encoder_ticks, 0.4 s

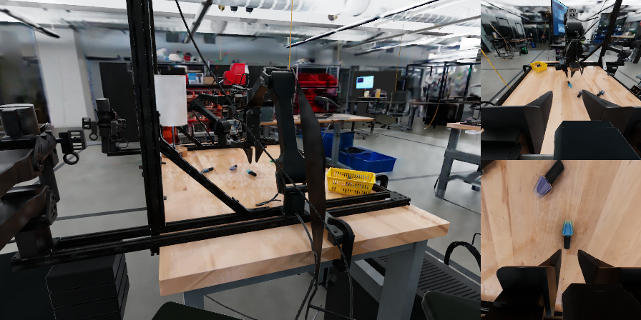R joints 0 113 85 -63 0 -13, 8 -98 67, 0 -3 -100, 98 21 0, 24. L joints 36 28 22 -12 34 11, 53 210 215, -1 -97 -25, -100 1 0, 45. Camera -321 -1032 351, 27 92 -27, 96 -28 0
2046,3336,3016,1336,2045,1900,24,2458,2365,2294,1913,2435,2168,45

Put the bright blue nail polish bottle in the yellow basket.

2049,3342,3016,1339,2044,1897,25,2458,2365,2294,1913,2435,2168,46
